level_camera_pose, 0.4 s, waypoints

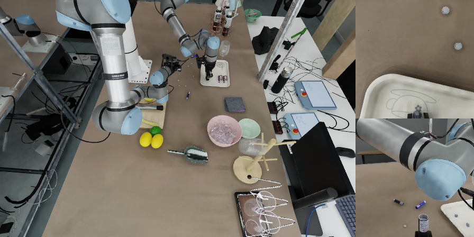R -3 837 1035, 39 35 85, 91 0 -42, 12. L 229 989 1054, 0 100 0, -14 0 99, 17. Camera 1011, 0 82 57, 100 0 0
R499709509539535585591500458012 L557747514500600500486500599017

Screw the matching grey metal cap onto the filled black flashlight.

R499709509539535585591500458000 L556748513500600500486500599000
